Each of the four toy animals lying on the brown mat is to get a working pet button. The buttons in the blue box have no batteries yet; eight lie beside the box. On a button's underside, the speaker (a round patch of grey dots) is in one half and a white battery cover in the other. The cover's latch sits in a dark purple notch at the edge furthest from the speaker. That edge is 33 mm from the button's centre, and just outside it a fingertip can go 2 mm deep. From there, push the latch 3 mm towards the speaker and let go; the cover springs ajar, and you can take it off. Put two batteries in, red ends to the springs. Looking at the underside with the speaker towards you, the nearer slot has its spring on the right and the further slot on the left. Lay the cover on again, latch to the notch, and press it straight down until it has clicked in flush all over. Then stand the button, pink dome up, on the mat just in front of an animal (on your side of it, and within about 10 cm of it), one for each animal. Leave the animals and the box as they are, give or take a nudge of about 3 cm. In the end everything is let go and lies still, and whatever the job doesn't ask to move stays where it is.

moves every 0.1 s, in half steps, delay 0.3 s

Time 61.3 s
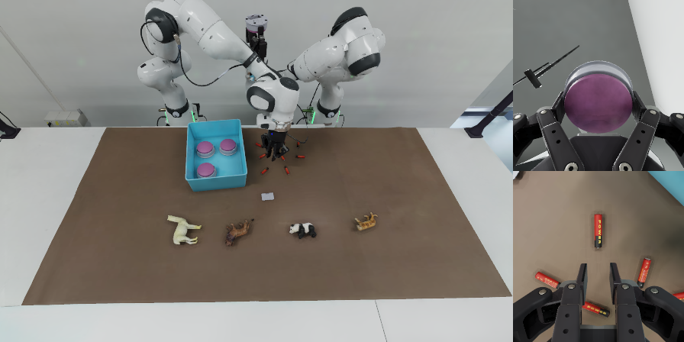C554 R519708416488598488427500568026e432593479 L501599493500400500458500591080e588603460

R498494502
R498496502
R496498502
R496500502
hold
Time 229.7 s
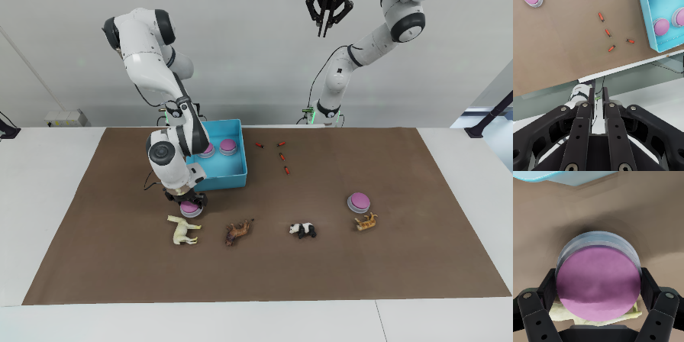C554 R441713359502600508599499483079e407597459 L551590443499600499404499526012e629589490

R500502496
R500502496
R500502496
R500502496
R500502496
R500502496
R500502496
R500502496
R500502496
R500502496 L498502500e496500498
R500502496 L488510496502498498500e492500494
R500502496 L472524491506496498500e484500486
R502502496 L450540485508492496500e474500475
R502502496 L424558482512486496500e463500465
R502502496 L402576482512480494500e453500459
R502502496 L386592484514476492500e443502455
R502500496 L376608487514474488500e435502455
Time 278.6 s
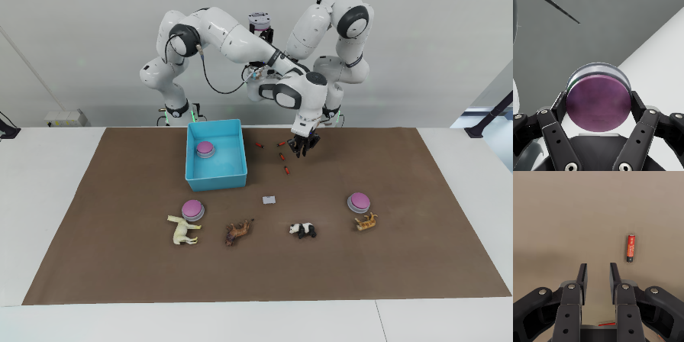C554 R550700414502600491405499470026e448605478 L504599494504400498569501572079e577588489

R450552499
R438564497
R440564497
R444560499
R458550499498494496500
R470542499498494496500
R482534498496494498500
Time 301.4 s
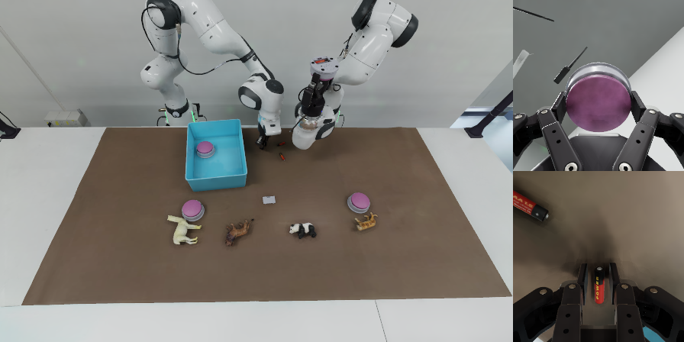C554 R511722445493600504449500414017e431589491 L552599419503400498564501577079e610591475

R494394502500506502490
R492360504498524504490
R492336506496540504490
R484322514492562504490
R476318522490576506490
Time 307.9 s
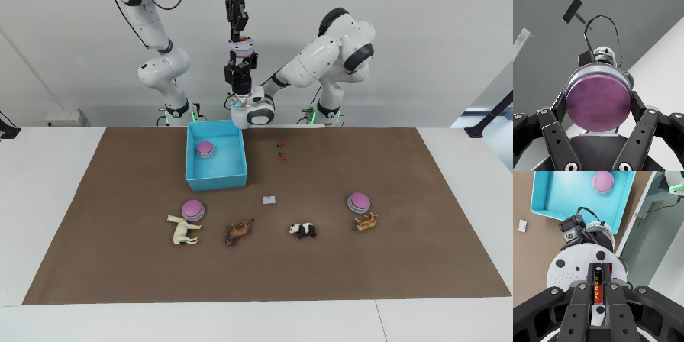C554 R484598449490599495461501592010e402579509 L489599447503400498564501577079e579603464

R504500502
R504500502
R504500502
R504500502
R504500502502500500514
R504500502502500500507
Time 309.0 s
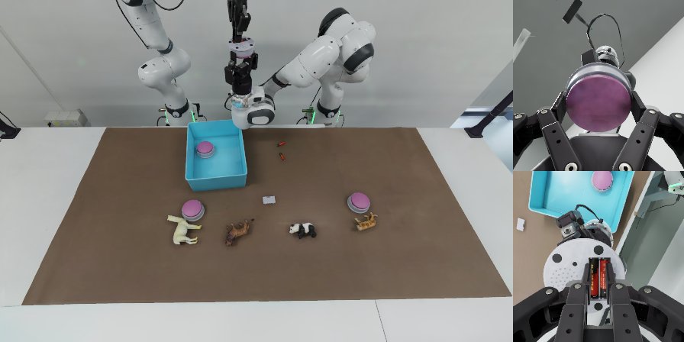C554 R486599450489599495461500592017e403579509 L489599447503400498564500577079e579603464

R496496498
R496496498
R498498498
hold
R496478498
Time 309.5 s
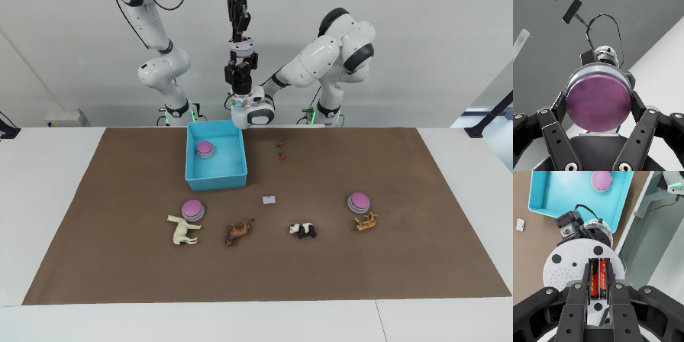C554 R485598450489599496461500592017e404579508 L489599447503400498564501577079e579603464

R494458498
R493444466500498500540
R493440434500496500540
R500476390500486500540 L506502520
R509512356500474502530 L513502538
R523566352502462502517 L525502567
R537602363502454502500 L536500591
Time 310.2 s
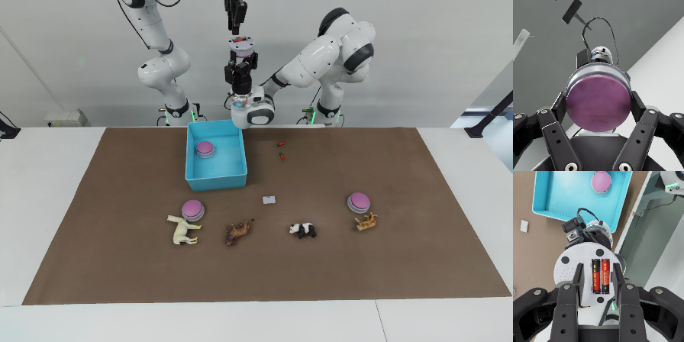C554 R483591447491600496462500593038e406580505 L489599447503400498564501577079e579602464

R546626383500450502500 L540500601
R546640403500448502500 L540498599
R544646417500446500500 L536496585496498496490
R540646423500446500500 L535496573496498496490
R536646423500446498500 L527496549496496496490
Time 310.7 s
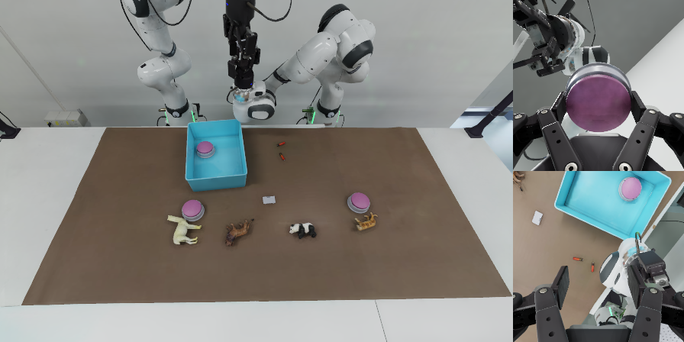C554 R490607421492600498441497581062e415582494 L493599459505400496565500576079e578600467

R538648423502446498500 L519496528496496498490
R540648423502444496500 L516496512496496498490
R544650423502444496500 L514496506e501482526
R546648421502444496500 L512498504e501484526
R548648423502446496500 L512498506
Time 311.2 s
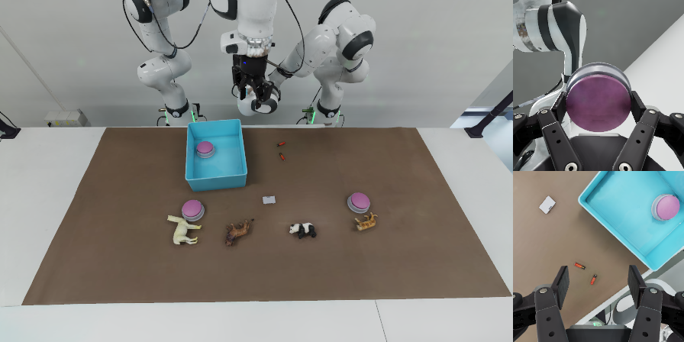C554 R498631406493600498421496562062e418585488 L495599468504400497566500576079e579597471

R550646421502446496500 L510498508
R552646421502446496500 L506498508
R554644421502444494500 L502498506
R556640417502444494500
R556640421500444494500
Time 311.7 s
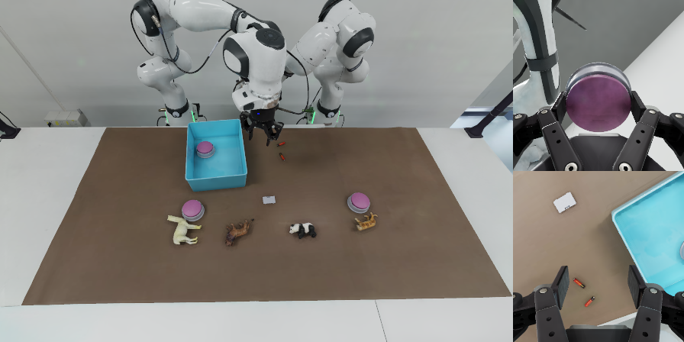C554 R506659391495600499406496535062e426591478 L497599468504400497564501577079e579595473

R556642425500444494500 L498504496
R547634443500452494500 L498504494
R541626457500460494500 L500504494
R531604475498470494500 L500502494
R524586486498476494500 L500502496
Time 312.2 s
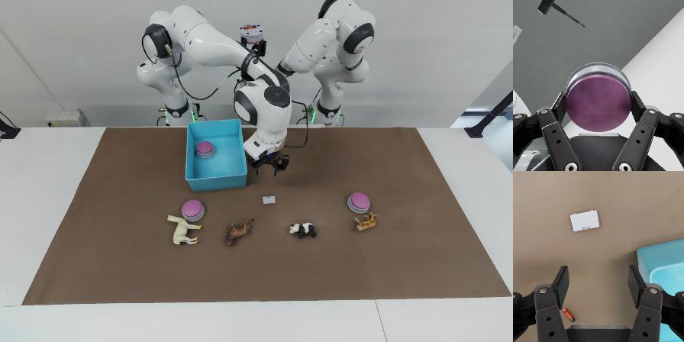C554 R513691377497600500400497503062e435604465 L497598469503400499564501577079e579594475

R520566494498482496500 L498502496
R516554500498486496500 L498502496
R514532502498488496500 L498502496
R512516504496488496500 L498502496
R510504504496488496500 L498502496
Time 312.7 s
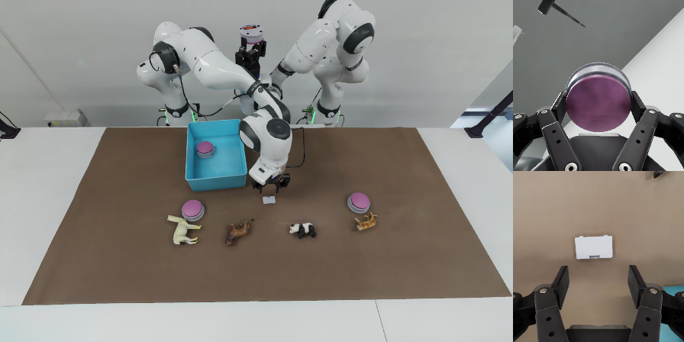C554 R516708373498600501400498494062e439612459 L497599469503400499564501577079e579594475

R510500506498488496500 L498502496
R508500508498488496500 L498502496
R508500508498488498500
R506500508498492498500
R502500508
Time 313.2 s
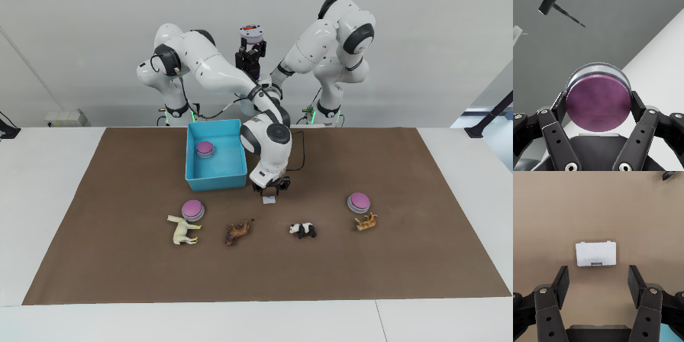C554 R516711372498600500400498493062e440614458 L497599469503400499564501577079e579594475

R498500506
R494498504 L500496502
R494494504
R494492502
R494494502
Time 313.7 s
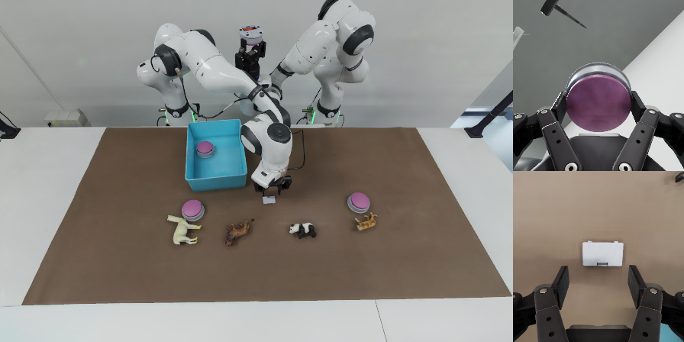C554 R518712373500600500401500489062e440614458 L497599468503400498564501577079e579595475

R496496500
hold
hold
hold
hold
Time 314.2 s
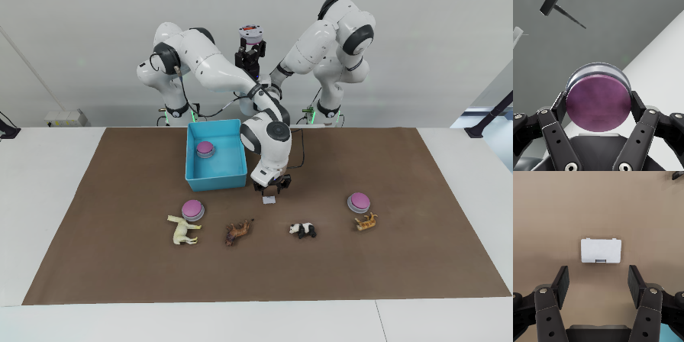C554 R517710373500600500401500489062e439613459 L497599468504400498564501576079e578595475

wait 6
R500520498
R500536498
R500548498
R500554496
R502550494
R502542492
R502532492
R502526492
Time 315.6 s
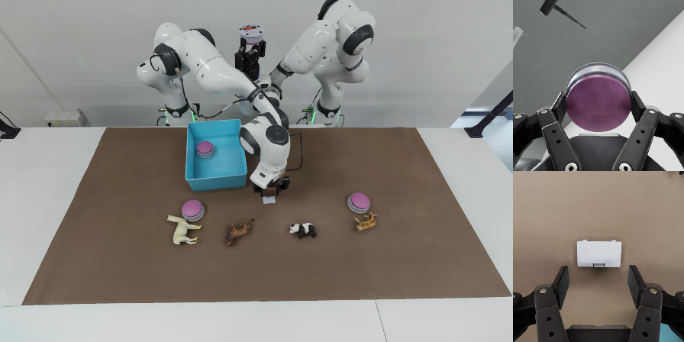C554 R517716374499600500401499489062e440613458 L497599468504400498564501576079e578595475

R502522492
R502520492
R502516492
R500514492
R500512494
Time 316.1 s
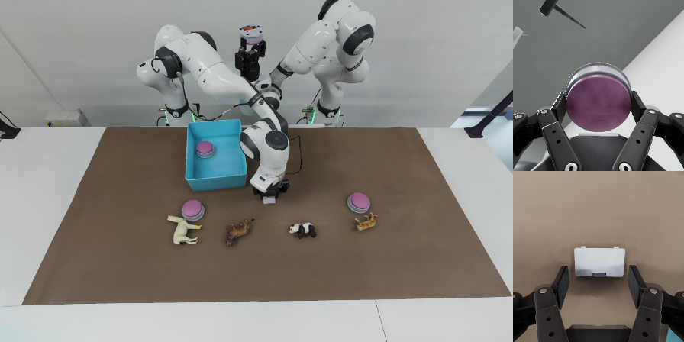C554 R517721374500600500401500489062e441615457 L497599468504400498564501577079e579595475

R500510494
R502510494
R502508492
R502508494
R502506494
R504504496
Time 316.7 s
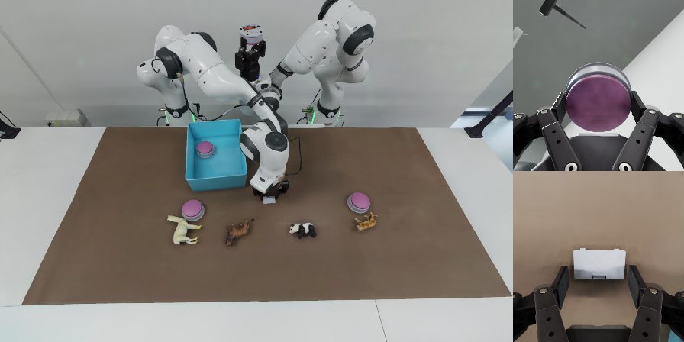C554 R517721374500600500401500489062e441616457 L497599468504400498564501577079e579595475

R504500498
R504498498
R504496498
R504496498
R502498498
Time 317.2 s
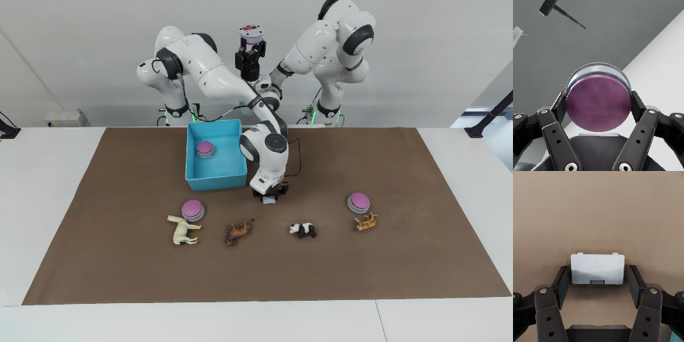C554 R517723373499600500401499489062e441616457 L497599468504400498564501577079e579595475

hold
hold
hold
hold
R500500500502500500468
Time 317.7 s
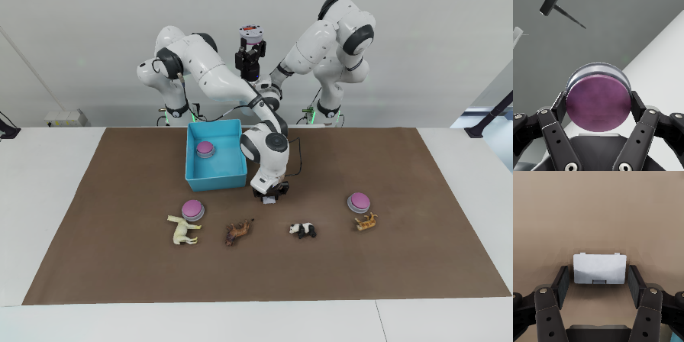C554 R517722373500600499401499489062e441616457 L497599468504400498564501577079e579595475

R500498500502500500468
R500498502502500500470
R500498502502500500481
R498482504502500500481
R498464504502500500481
R498432504
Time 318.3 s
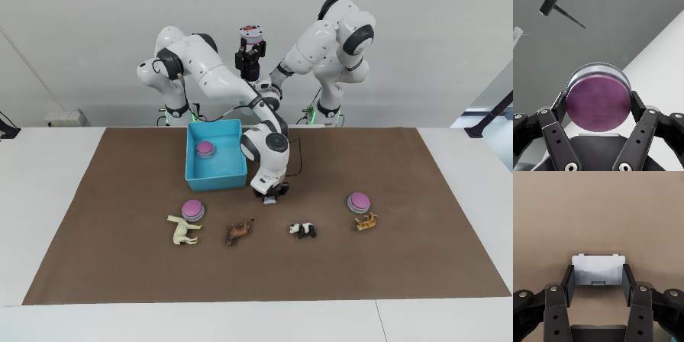C554 R517722373500600499401500489049e441616457 L497599468504400498564501577079e579595475

R496404506
R492368516502498500490
R490342524502496500490
R481326544502492500490
R477322560502490500490
R468328579502486500490
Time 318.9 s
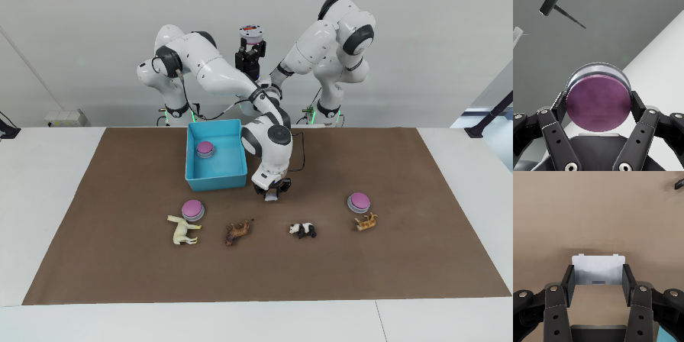C554 R518710371499600499401499489049e440614458 L497599468504400498564501577079e579595475

R462336591502486498490
R454346601504484498490
R448352609504484500490
R446356615506484498490
R450356617506484498490
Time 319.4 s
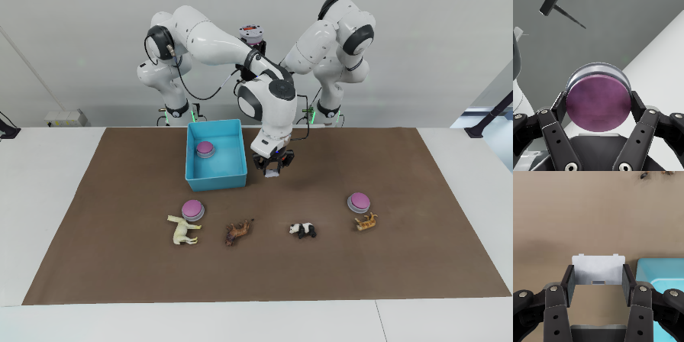C554 R516674380499600497401498485049e434601468 L497599468504400498564501577079e579595475

R452358617506484498490
R454358617506484498490
R456360615504484496490
R458360611504484496490
R460356609504482496490
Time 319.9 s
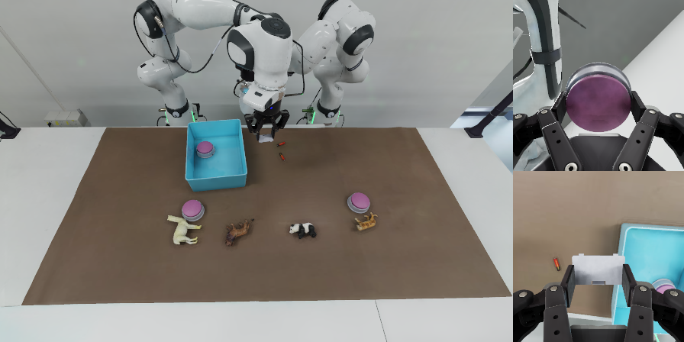C554 R509648394498600497402497479049e426591479 L497599468504400498564501577079e579595475

R462354607506482496490
R466352603506482496490 L492500480
R468354599506482496490 L485500462
R470356601504482496490 L473500433e492518476
R470358603504482496490 L466500409e491528464
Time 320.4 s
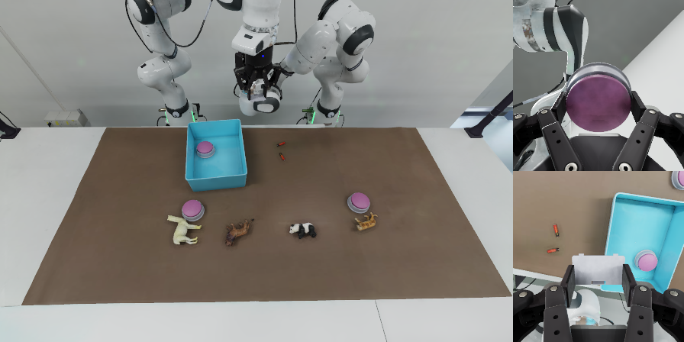C554 R501621412497600497404497473049e419585489 L497599468504400498564501577079e579595474

R466380617504482496490 L462500401
R461400627504484496490 L462500405
R461440627504486496490 L464500421
R459472625504490496490 L467502435502504504490
R462502611504494498490 L475502459
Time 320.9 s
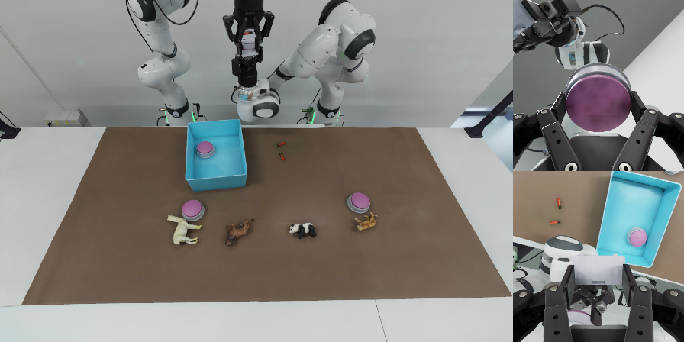C554 R495595429498600497406497466049e418583493 L494599457502400499563501578079e579597471

R460526601 L480502478
R466544581 L484500492500506502490
R477554564 L486500498500506500490
R483556546 L490498498
R487556536 L494498496
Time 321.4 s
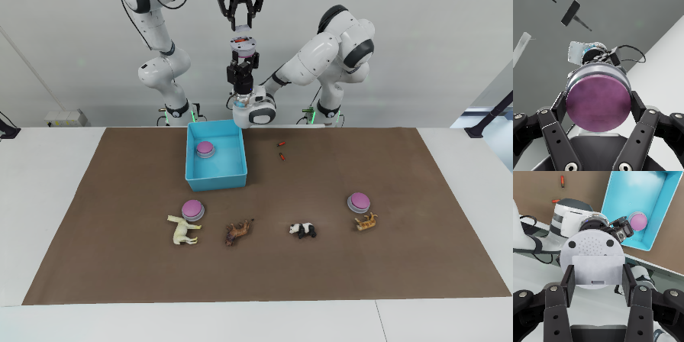C554 R489588446498600498408498462049e411581501 L491599448503400498562500578079e578601466

R491542530 L498498494
R491530528 L500500494
R493520528 L500500494
R493514526502500494490
R493512526502500494490
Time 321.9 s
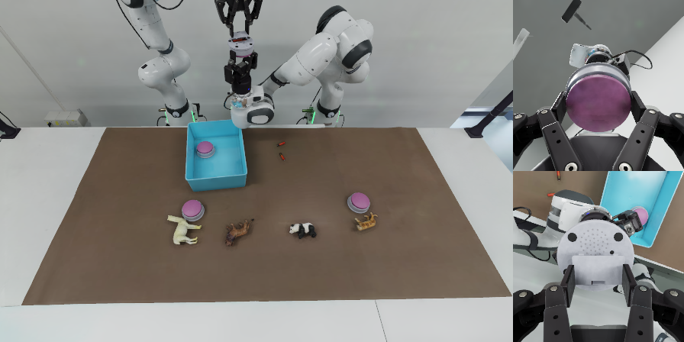C554 R488595449497600498408497461049e404579507 L489599448503400499564501577079e577602466

R493510526502500494490
R492512522
R490514516
R492518508
R496518502
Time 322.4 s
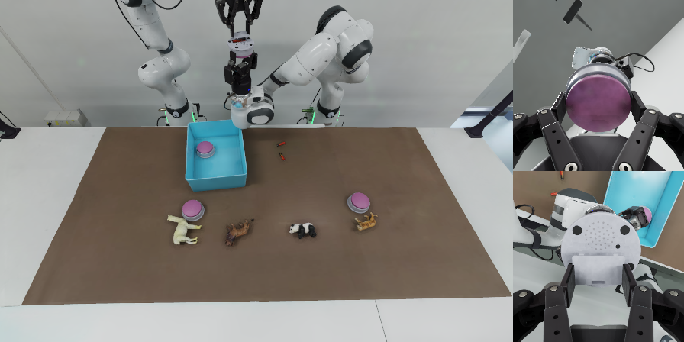C554 R488595451500600498408499461049e403579508 L489599447503400498564500577079e577602466

R502512498
R504506498
R504498498
R504496498
R504494496
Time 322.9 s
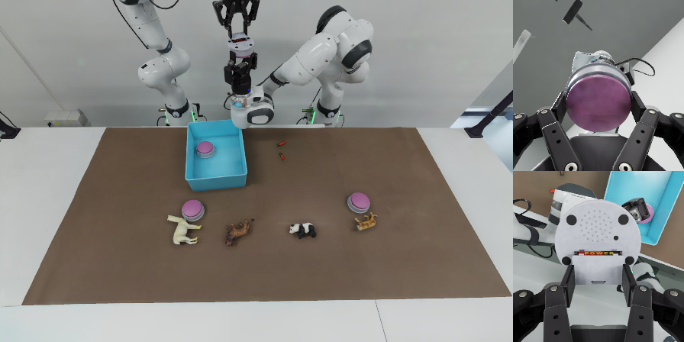C554 R486597453500600499408499462049e400579511 L489599447503400498564500577079e577602466

R504494496
R504494496
R504494496
R504494496
R504496496
R504498498
R504500498
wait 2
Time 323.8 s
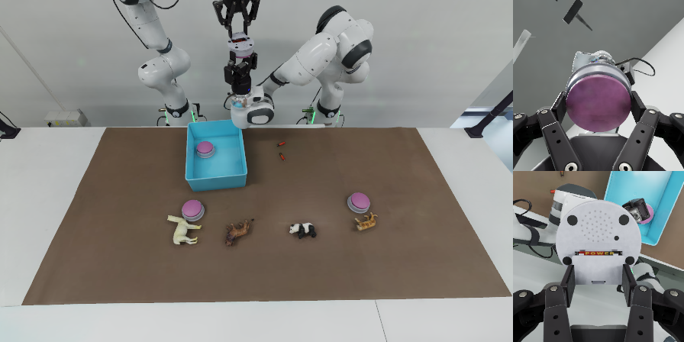C554 R486597453500600499408500462049e400579511 L489599447503400498564500577079e577602466

hold
hold
R496500504
R494498504
R496500502
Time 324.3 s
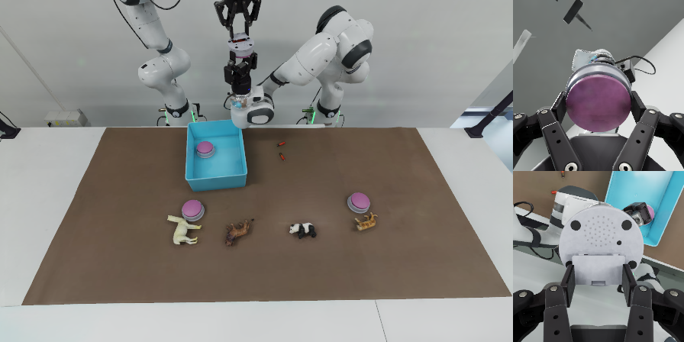C554 R487597452500600499408500462049e401579510 L489599447503400497564500577079e577602466

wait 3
R496504500
R496506500
R496510500
R494514500
R494514500
R494514500
R494512500
R494510500
R496508500
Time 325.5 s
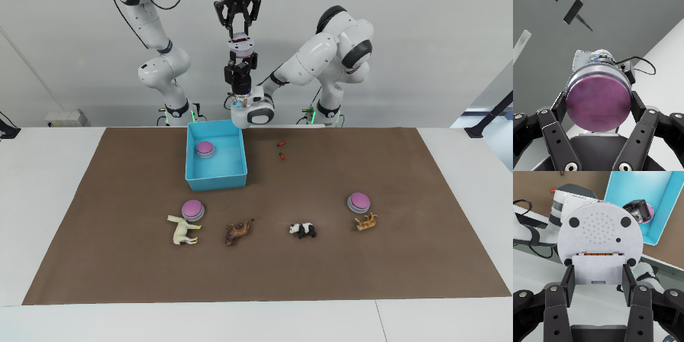C554 R487597453499600499408499462049e401579510 L489599447503400497564500577079e577602466

R496506500
R496502500
R496500500
R494498500
R496498500
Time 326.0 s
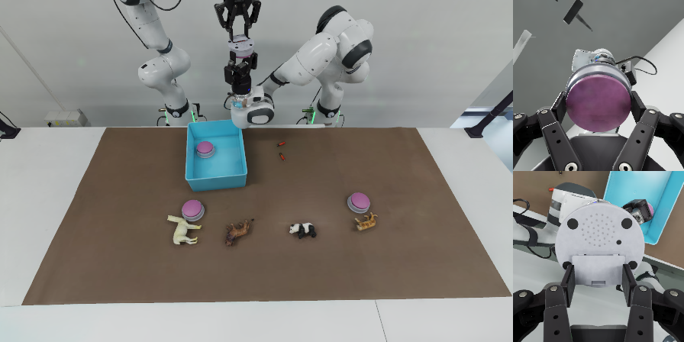C554 R487598453499600500408499462049e400579511 L489599447503400497564500577079e577602466

hold
hold
hold
hold
hold
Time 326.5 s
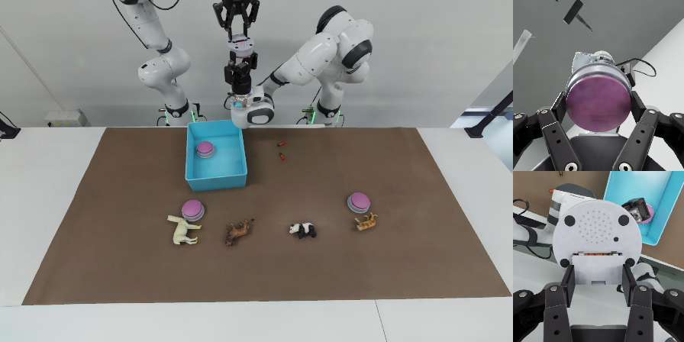C554 R486598453500600499408499462049e399579512 L489599447503400497564500577079e577602466

hold
R504500498500498500490
R504500498
R504500498
hold
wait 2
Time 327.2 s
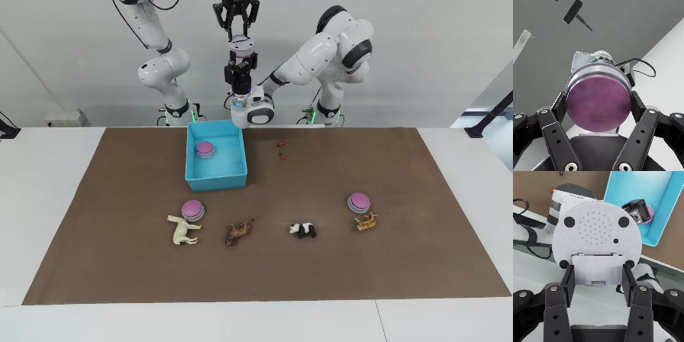C554 R486598453500600499408499461049e399579512 L489599447503400498564500577079e577601466

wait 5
R502500498500498500514
R502498500500498500510
R502498500500500500510
hold
hold
hold
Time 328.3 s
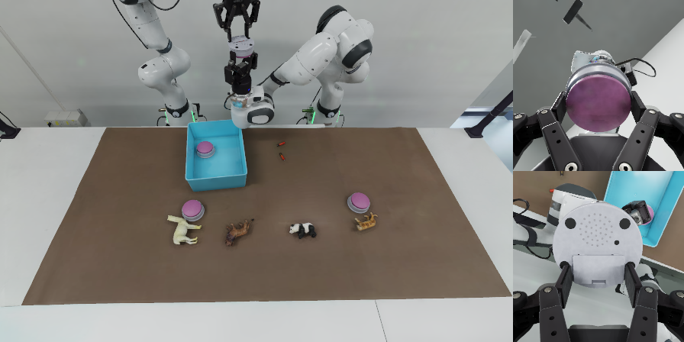C554 R486599453500600499408499460058e399579512 L489599447503400497564500577079e577601466

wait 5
R502486494
R502476488
R502478490
R498486492
R494494496502502502460
R492498498502502504460
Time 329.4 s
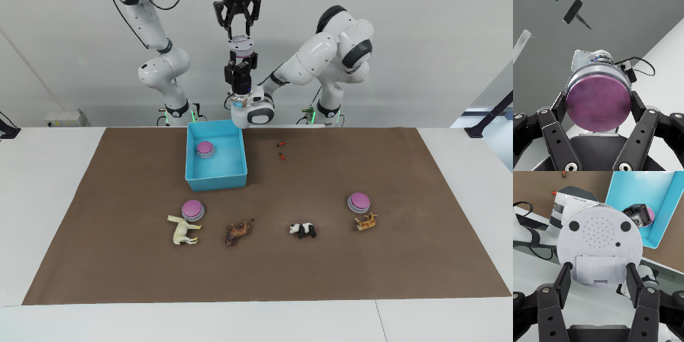C554 R488597452501600498408500460059e400579511 L489599447503400498564500577079e577601466

R488500502502502504460
R488500502502502504471
R490498502502502502488
R494500500500502502495
hold
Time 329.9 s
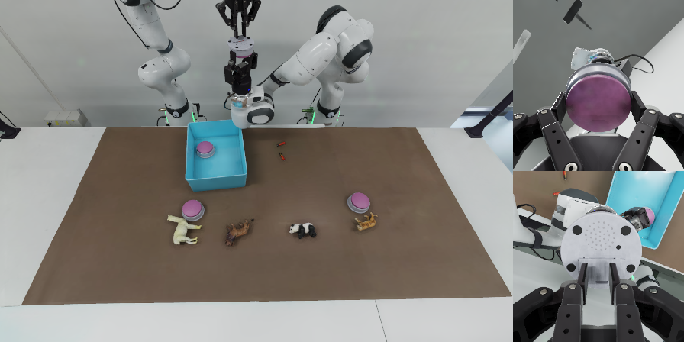C554 R488596451501600499408500460021e402579509 L489599447503400498564500577079e577601466

hold
hold
hold
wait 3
R500506500
R500512500
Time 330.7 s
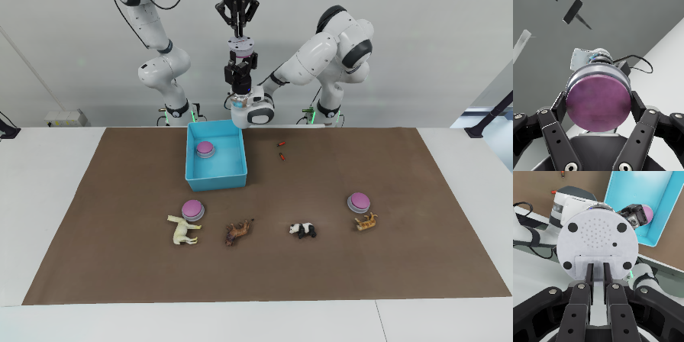C554 R487595451500600500408500461012e402579509 L489599447503400498564500577079e577601466

R500516502
R498520502
R502524502
R504528504
R504532504
R504536506
R502544510
R498550512
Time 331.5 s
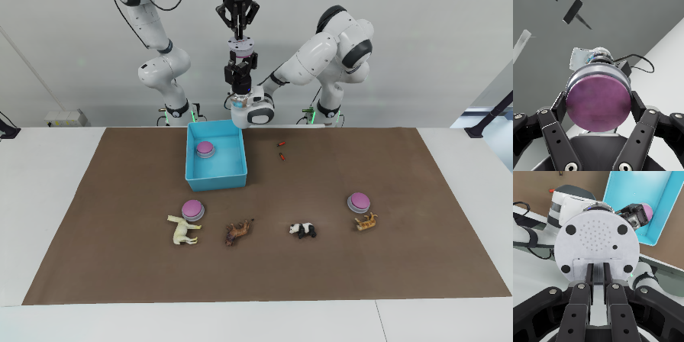C554 R487597451499600500408499461012e402579509 L489599447503400497564500577079e577601466

R496546514
R496542514 L500494502
R496540514 L500492502
R496538514 L500490502
R496538512 L500492502
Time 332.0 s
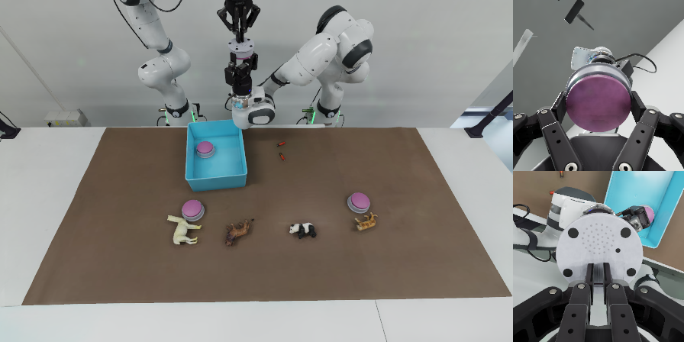C554 R488599451500600499408499461012e401579510 L489600447502400497564499577079e577601466

R496538512 L500492502
R496512512 L500492502
R496484510 L500492502
R482454500 L500492502
R470426491
R437438465 L500510500
R411458440 L500520496
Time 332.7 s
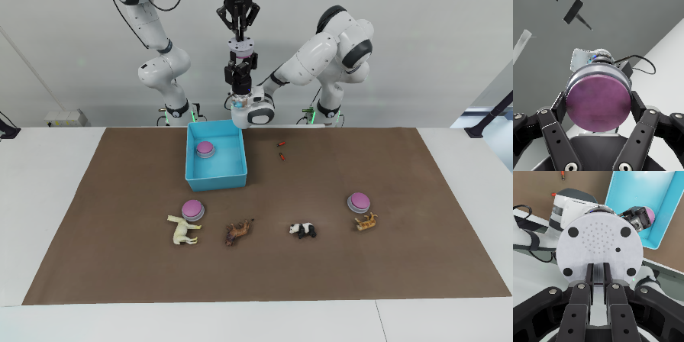C554 R487598451500600499408500461012e400579510 L489598447504400498564501577079e577601466

R401482430 L500522496
R399496436502494498500 L500522496
R409500454500492498500 L500518496
R417500468500492498500 L500512496
R426502480498492498500 L500506496
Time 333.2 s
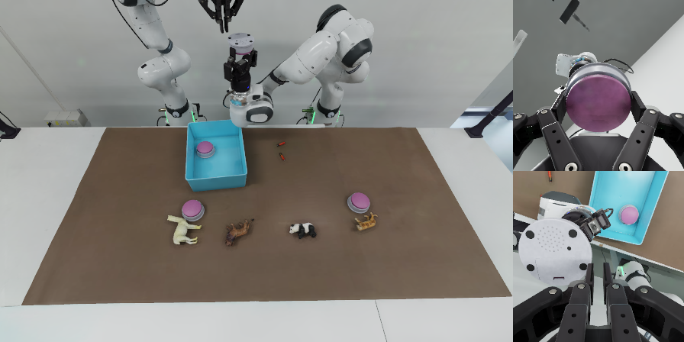C554 R475589443499600499407499464012e401579508 L489597448505400499564502577079e577601466

R434506487498492500500
R452508497498492500500
R466510505500492500500
R476510510500492498500
R480510510500492498500
